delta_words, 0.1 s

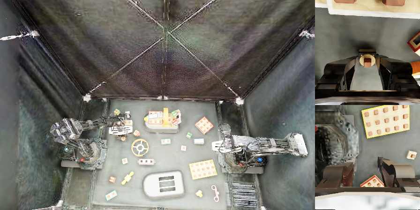R 360 1030 210, 0 100 0, -100 0 2, 40. L -242 1208 339, 1 98 -17, 100 0 6, 30. Camera 1228, 0 90 44, 100 0 0

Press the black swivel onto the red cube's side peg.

R right 0 open 1 L right 10 up 32 away 5 ccw 5 close 30
